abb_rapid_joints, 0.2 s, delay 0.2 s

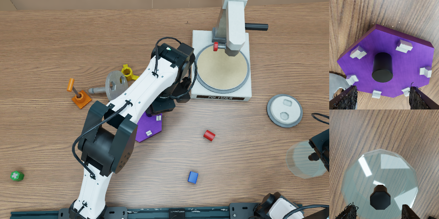R joints -39 71 50 -60 6 25, 160 -409 114, 7 -19 -98, -91 -42 2, 39. L joints -33 125 106 -82 -10 39, 327 68 86, -7 26 -96, -96 -27 0, 47. Camera 26 45 903, 33 -1 -94, -3 -100 1
T_ROB_R: MoveAbsJ [-38.7,70.9,50.3,-59.5,6.1,24.7], vmax, fine, tool0;
T_ROB_R: g_MoveTo 38.8;
T_ROB_L: MoveAbsJ [-33.4,125.3,105.8,-82.4,-10.2,39.5], vmax, fine, tool0;
T_ROB_L: g_MoveTo 47.5;

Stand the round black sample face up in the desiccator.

T_ROB_R: g_MoveTo 39.5;
T_ROB_L: MoveAbsJ [-33.4,125.1,105.1,-82.0,-9.8,39.7], vmax, fine, tool0;
T_ROB_L: g_MoveTo 47.8;
